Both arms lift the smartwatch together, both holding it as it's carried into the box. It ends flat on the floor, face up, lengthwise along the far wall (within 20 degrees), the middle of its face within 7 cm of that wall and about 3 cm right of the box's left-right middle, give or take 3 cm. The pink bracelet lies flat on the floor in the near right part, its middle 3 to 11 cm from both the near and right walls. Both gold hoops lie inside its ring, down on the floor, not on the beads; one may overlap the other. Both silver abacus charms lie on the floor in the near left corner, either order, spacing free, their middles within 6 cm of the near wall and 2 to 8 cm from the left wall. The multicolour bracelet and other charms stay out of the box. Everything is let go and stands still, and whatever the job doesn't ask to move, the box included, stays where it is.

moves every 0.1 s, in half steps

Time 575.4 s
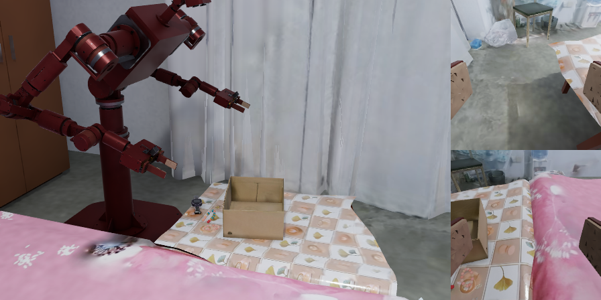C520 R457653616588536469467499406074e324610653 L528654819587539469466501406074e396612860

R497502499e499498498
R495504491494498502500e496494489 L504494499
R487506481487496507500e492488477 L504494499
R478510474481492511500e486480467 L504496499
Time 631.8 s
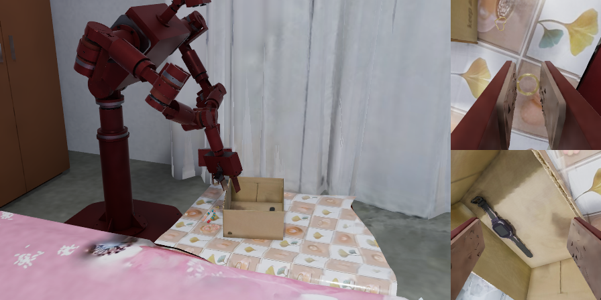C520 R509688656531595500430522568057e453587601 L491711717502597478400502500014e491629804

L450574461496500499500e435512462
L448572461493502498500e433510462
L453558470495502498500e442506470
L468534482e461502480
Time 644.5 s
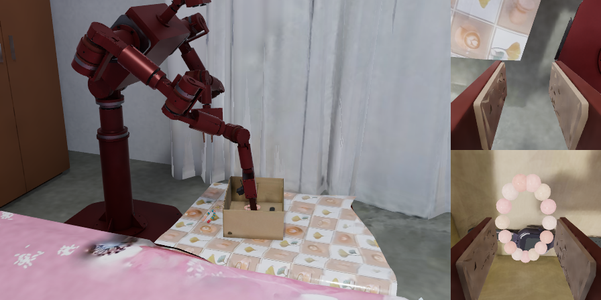C520 R530709658516599502503497600038e460603631 L483677761504597474400504502027e491634845

R499568498499510496490e493534558
R492560494497508499490e492528554
R487550494497506499490e493522547
R489538498498504501490e495516534
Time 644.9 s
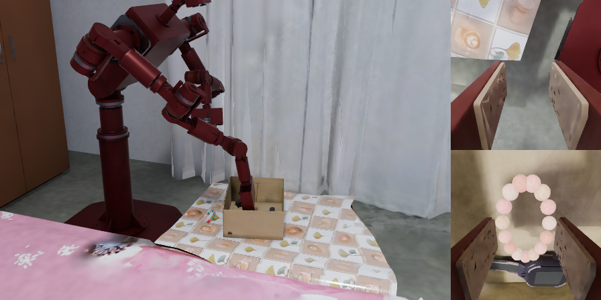C520 R529720657518598500508498600038e459608640 L483677761504597474400504502027e491634845

R490522497e496510525
R495508504e497504503
hold
hold
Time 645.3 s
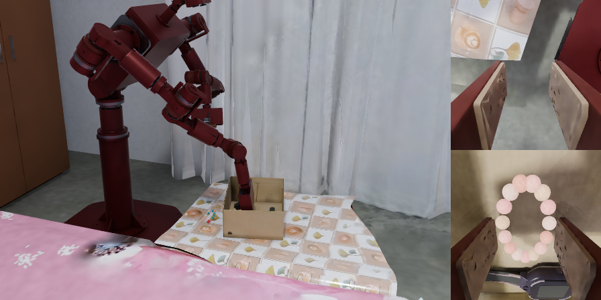C520 R528723657517598499508499600038e459609644 L483677761504597474400504502027e491634845

hold
hold
R500500500499502498514
R500500500499502498510
hold
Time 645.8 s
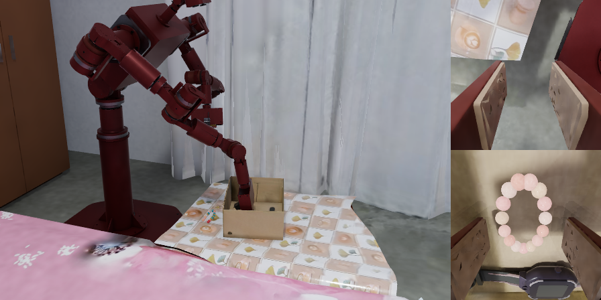C520 R528723657518598499509499600049e458609643 L483677761504597474400504502027e491634845

hold
hold
hold
R498476501
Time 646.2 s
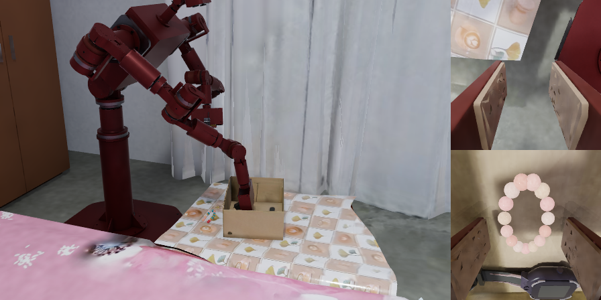C520 R527722658518598499510499600049e458609641 L483677761504597474400504502027e491634845

R492454501
R487434492
R485420495
R479420506
